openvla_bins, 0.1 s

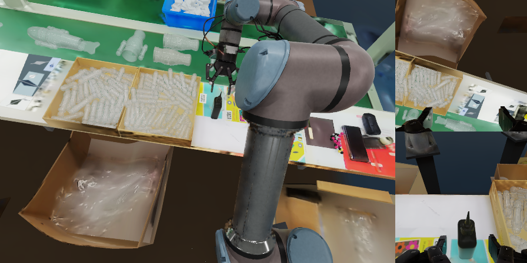R 87 -156 836, -15 93 34, -99 -14 -4, 60. L -456 -50 356, -21 0 98, -97 15 -21, 88. Camera 757, 11 -48 -87

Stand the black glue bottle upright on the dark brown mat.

127 132 129 128 127 127 176 128 128 128 128 128 128 255
